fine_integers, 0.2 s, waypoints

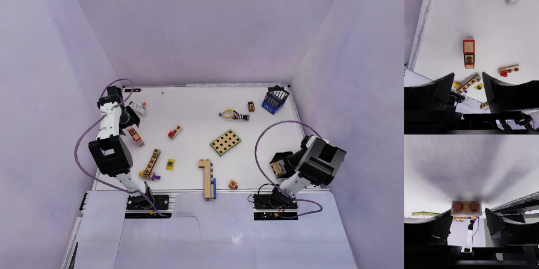R 157 -343 20, -9 34 -94, -98 -21 1, 81. L 336 411 149, 23 20 -95, 66 -75 0, 70. Camera -178 27 953, 51 1 -86, 0 -100 -2
15743,-34258,1953,-22491,18253,4202,8129,33586,41088,14935,-28131,-10613,-4300,7025

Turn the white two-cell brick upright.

16351,-34548,1669,-22552,18228,3750,8166,33583,41088,14934,-28135,-10614,-4270,7054
